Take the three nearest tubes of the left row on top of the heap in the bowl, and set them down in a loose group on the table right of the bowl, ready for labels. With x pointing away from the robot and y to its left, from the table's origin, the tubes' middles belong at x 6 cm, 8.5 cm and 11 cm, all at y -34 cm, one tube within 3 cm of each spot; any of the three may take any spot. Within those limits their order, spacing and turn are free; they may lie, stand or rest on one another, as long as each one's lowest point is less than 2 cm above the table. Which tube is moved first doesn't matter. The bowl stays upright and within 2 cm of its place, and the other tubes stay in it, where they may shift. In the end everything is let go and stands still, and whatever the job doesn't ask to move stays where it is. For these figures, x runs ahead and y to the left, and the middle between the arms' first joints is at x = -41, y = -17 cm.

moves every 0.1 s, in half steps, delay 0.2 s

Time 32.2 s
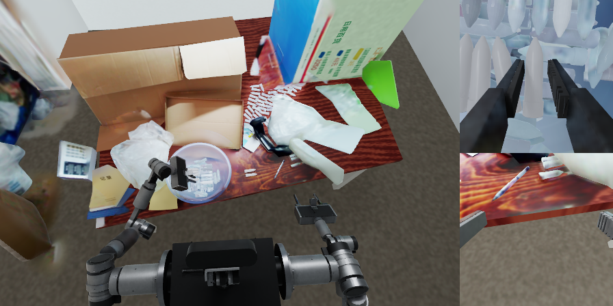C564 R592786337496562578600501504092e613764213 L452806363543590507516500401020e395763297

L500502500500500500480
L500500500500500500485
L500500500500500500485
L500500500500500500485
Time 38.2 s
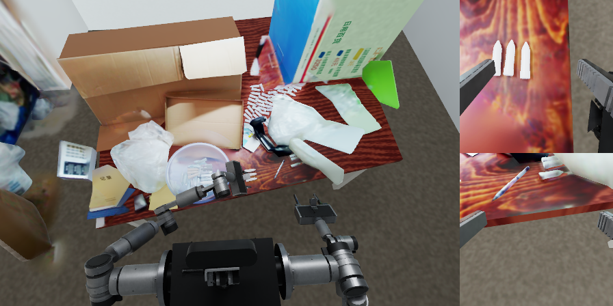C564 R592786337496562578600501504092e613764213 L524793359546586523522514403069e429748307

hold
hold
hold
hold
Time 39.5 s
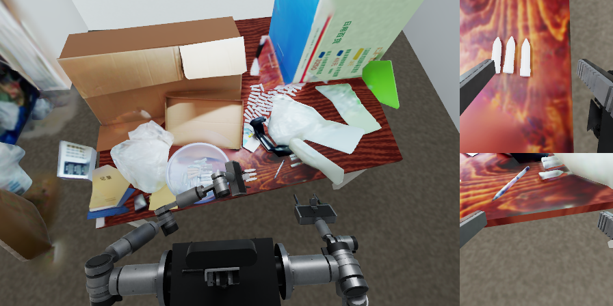C564 R592786337496562578600501504092e613764213 L524794359546586523522514403069e430748307

done
